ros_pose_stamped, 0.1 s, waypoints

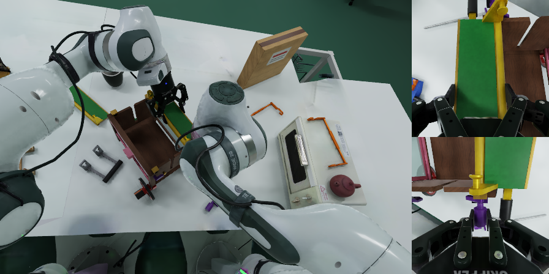R 387 -87 218, -3 2 -100, 61 -79 -3, 22. L 537 -8 219, -39 -35 -85, -60 80 -5, 73. Camera 150 11 868, 43 -18 -89, -2 -98 19
right_pose: {position: {x: 0.3874, y: -0.0872, z: 0.2176}, orientation: {x: -0.946, y: -0.324, z: 0.010, w: 0.015}}
right_gripper: {position: 0.0223}
left_pose: {position: {x: 0.5366, y: -0.0085, z: 0.2186}, orientation: {x: 0.299, y: -0.914, z: 0.111, w: 0.251}}
left_gripper: {position: 0.0727}

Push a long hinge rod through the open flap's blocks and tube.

right_pose: {position: {x: 0.3953, y: -0.0794, z: 0.2201}, orientation: {x: -0.946, y: -0.325, z: -0.004, w: 0.011}}
right_gripper: {position: 0.0001}
left_pose: {position: {x: 0.5331, y: -0.0108, z: 0.2211}, orientation: {x: 0.303, y: -0.913, z: 0.113, w: 0.248}}
left_gripper: {position: 0.0325}
